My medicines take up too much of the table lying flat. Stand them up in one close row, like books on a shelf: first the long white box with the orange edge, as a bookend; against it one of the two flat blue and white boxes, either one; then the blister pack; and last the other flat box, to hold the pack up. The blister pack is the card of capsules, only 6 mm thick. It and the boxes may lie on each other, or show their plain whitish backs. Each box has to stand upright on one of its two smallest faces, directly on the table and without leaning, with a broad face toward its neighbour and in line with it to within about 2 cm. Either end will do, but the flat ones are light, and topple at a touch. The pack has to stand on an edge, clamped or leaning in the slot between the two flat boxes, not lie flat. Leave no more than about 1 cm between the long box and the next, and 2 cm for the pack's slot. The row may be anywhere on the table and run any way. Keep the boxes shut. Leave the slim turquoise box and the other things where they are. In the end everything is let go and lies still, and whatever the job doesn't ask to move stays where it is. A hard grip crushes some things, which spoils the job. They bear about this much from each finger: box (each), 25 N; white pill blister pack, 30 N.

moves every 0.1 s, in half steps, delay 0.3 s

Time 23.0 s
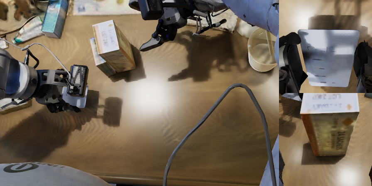C574 R460673320408532479478500597100e537601276 L419701292545589495492498400056e334602257

Re486484510 L500480550500488466500
L499482546502488466500
L503484543502488466500
L504488534502488466500
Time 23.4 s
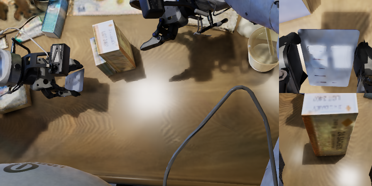C574 R461672320407532479478500598100e537599277 L420696301567574499500499400056e333603254

L505490532503488468500
Re486486508 L503496522502492480500
Re482484510 L504496520504494480500
L506490521505492475500
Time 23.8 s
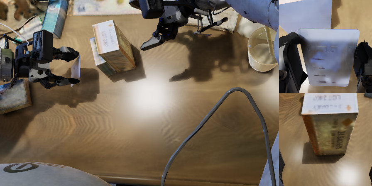C574 R461672320408532479478500598100e536598277 L421693308583555506508499400056e333606253

L503496518502492480500
L505496515504494478500
L507494517506492471500
L504500513504492478500e521536494
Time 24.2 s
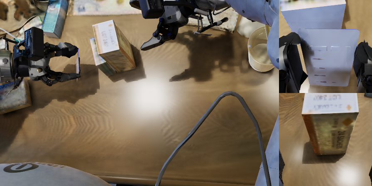C574 R461672320408532479478500597100e535596278 L421692311591539512513498401056e336611252

Re485490507 L503504511505494482500e521536494
Re483488507 L506498513506492477500
L505502509505492482500
L504504505503496489500
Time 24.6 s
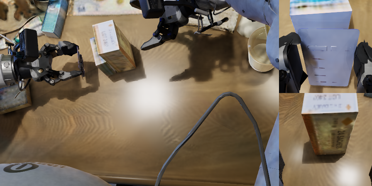C574 R461672320407532480478500598100e534596278 L422691313596525516517499401056e339616252

L502500506503498495500
L502498508
L502496506
L502496506
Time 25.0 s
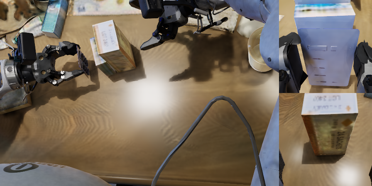C574 R461672320408532479478500598100e533595279 L423692313597513520520499402056e343621252

L502494506
L502496506
L501498504
hold
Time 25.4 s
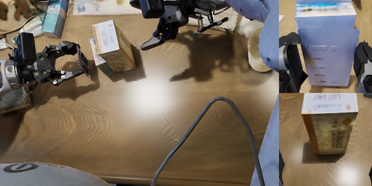C574 R461672320408532479478500598100e533594279 L423692314597513520521499402056e343622252

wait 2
L504502501
L511504501
L518506503
L518508505
L516506504
L511504503
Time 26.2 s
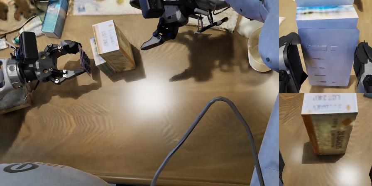C574 R461672320408532479478500598100e532594279 L424692314597513520521500402056e344622252

L509504503
L509506503
L509508503
L509506502
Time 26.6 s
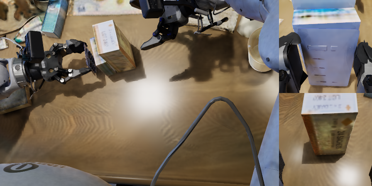C574 R461672320408532479478500598100e532594279 L428693315597513520520500402056e346624253

L506504500
L504504501
L502504499
hold
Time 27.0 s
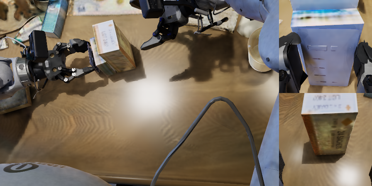C574 R461672320408532479478500598100e532594279 L429694315597513520521500402056e348624254

hold
hold
L499502498498500499524
L500502500498500499524
L500502500500500500517
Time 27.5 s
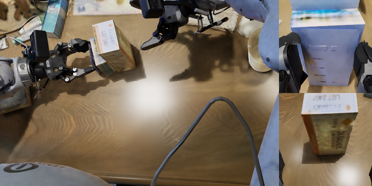C574 R461672320408532479478500598100e532594279 L429694316597513520521500402056e348625254

hold
hold
hold
hold
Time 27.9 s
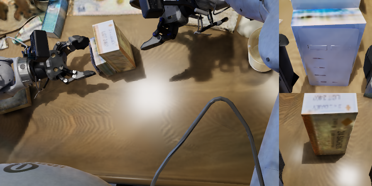C574 R461672320408532479478500598100e532594279 L429695316597513521521500402078e348625254

L495498497499500504500
L489498497498500509500
L472494496496498516510
L459492496494498523510
L443490492494498529511
L438488489493498533506
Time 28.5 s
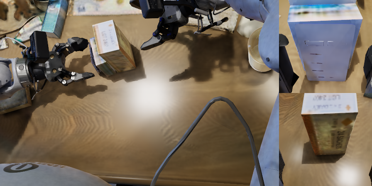C574 R461672320408532479478500598100e532594279 L427696314596520520521499402082e344621252

L434490489494500535507
L436492488494500535500
L436496488492498536505
L437498484492500536500
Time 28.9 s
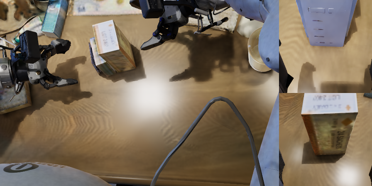C574 R461672320408532479478500598100e532594279 L414696312588544519522499403093e333611248

L437498484492500536500
L439498485492500536500
L441500484492500536500
L443500486492500536500
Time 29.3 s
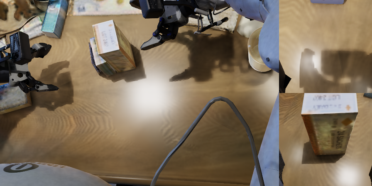C574 R461672320408532479478500598100e532594279 L402696309575564517523499403098e327602244

L447502485492500536500
L449502484492500536500e494492487
L454502485491500534500e496496493
L456502484491500534500
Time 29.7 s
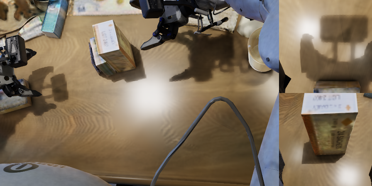C574 R461672320408532479478500598100e532594279 L389698305554583512524499403098e324596241

L460504485492502536500
L462506486492502536500
L486502494495500518500
L490504495497500518500
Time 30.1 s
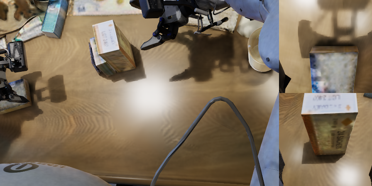C574 R461672320408532479478500598100e532594279 L378699301530595506524498403098e324595241

L479506492495500526500
L489504491496502520500
L494504493495502518500
L492508494494500523500
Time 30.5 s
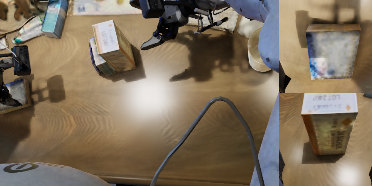C574 R461672320408532479478500598100e532594279 L372701299511599502525499403098e325596243

L496508495496500520500
L495504497498500513500
L495506497496500514500
L493508498495500518500
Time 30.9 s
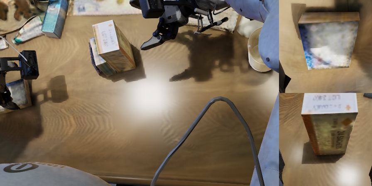C574 R461672320408532479478500598100e532594279 L370702297496600498524499403098e327598247

L499508498496500516500
L498504501498500513500
L498504501497500511500
hold
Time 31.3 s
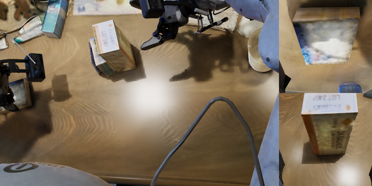C574 R461672320408532479478500598100e532594279 L368703296484599495524499403098e330601251

hold
hold
hold
hold
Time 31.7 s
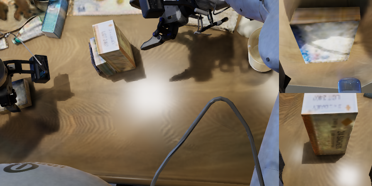C574 R461672320408532479478500598100e532594279 L368704296478597494523499403098e332603253

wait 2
L498508501
L496518499
L496534499500502500495
L493544498499502498495
L494536495499500498493
L494524495500500500495
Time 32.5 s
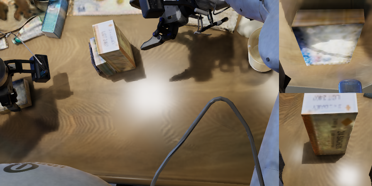C574 R461672320408532479478500598100e532594279 L367707297478597494524500403097e333604253

L501512498500500500490
L501506498500500500490
L500504500500500500490
L499502498500500500490
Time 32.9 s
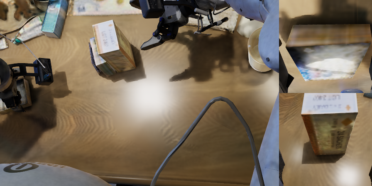C574 R461672320408532479478500598100e532594279 L367712296479598494523499403088e334606254

L499502498500500500490
L499502498500502500490
L499500498500502500490
L499500498500500500490
